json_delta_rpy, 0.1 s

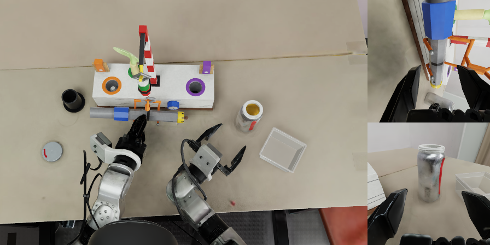R 302 -160 66, 73 -69 -6, -69 -73 -1, 73. L 324 46 89, 87 -24 -44, 42 -13 90, 49. Camera 79 -54 924, 29 0 -96, 1 -100 0

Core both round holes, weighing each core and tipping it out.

{"right": {"position": {"x": 0.1, "y": -0.4, "z": 0.0}, "rotation": {"roll": -0.3, "pitch": 0.0, "yaw": 0.0}, "grip": 0.86}, "left": {"position": {"x": 5.6, "y": -0.8, "z": -2.7}, "rotation": {"roll": -0.4, "pitch": -0.3, "yaw": 0.4}}}
